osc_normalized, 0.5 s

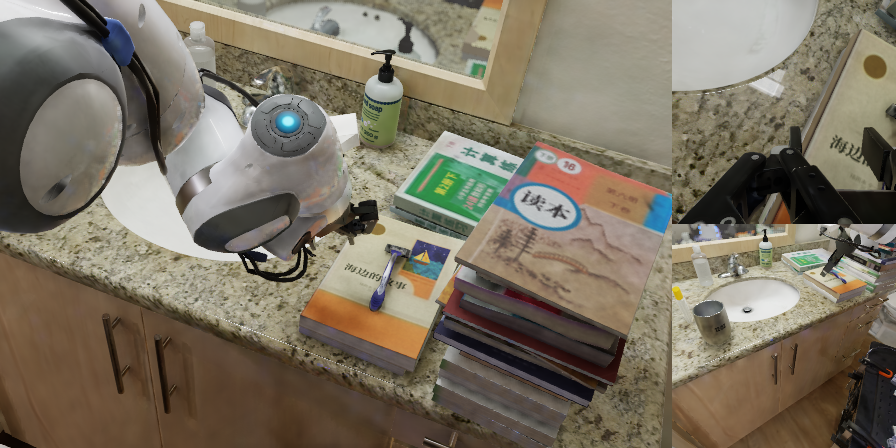R 332 449 106, 23 44 -87, 97 -6 22, 49. Camera 210 -266 813, 13 72 -68, 99 -10 8

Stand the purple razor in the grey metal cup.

[0.139, -0.230, 0.100, 0.096, 0.150, -0.310, -0.12]
